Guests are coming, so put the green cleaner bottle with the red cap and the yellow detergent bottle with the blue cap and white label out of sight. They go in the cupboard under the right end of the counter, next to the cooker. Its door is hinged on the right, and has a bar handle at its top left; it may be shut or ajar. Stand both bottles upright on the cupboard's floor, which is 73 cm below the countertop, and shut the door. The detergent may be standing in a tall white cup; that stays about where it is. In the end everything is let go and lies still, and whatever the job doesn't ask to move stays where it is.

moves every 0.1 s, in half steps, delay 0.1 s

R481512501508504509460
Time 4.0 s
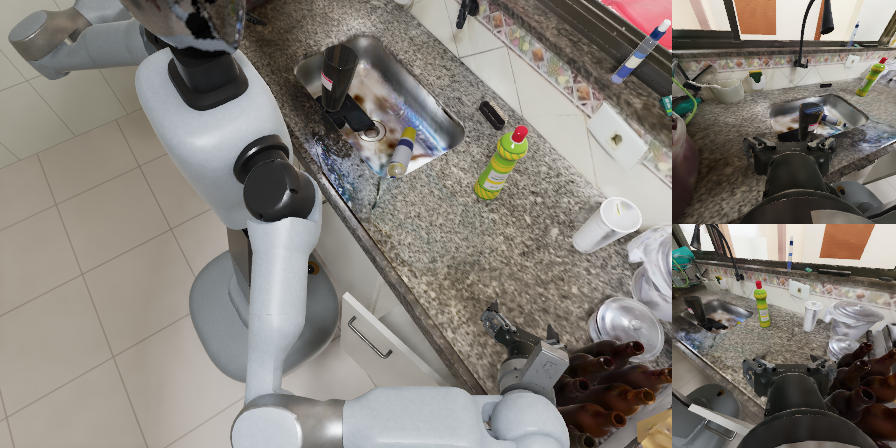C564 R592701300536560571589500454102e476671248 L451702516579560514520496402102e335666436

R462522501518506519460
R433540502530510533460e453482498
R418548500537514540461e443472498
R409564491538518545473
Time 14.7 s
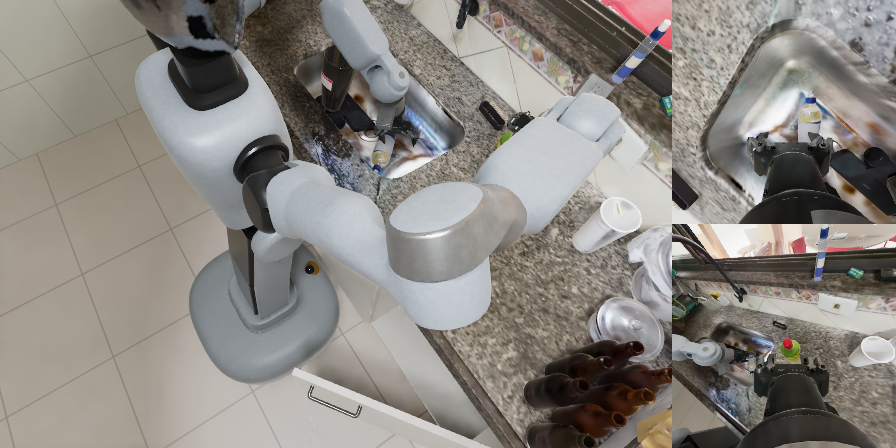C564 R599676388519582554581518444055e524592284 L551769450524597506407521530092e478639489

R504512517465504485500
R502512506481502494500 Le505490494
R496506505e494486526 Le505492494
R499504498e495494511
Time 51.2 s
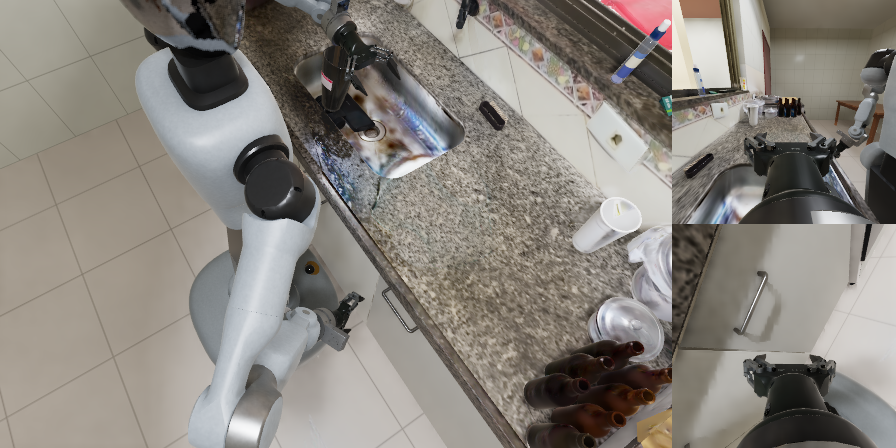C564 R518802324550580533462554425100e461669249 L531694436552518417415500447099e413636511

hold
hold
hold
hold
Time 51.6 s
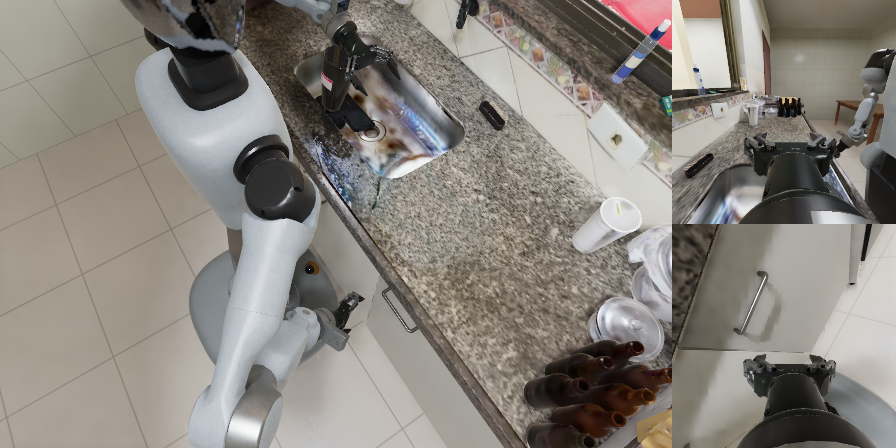C564 R518802324550580533462554425100e461669249 L531694436552518417415500447099e413636511

done
